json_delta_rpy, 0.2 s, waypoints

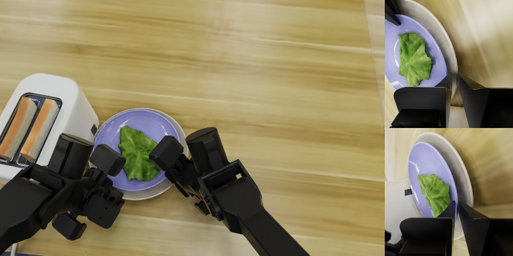R 321 22 33, 34 60 -72, -37 -62 -69, 3. L 268 153 32, 36 -20 -91, -80 43 -41, 6. Camera 88 -53 728, 44 5 -89, 11 -99 0

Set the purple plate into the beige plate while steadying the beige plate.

{"right": {"position": {"x": -0.5, "y": 1.0, "z": -1.3}, "rotation": {"roll": -0.4, "pitch": 0.5, "yaw": -0.2}, "grip": 0.16}, "left": {"position": {"x": 0.1, "y": 0.1, "z": 0.1}, "rotation": {"roll": 0.6, "pitch": 0.2, "yaw": -0.6}, "grip": 0.00}}
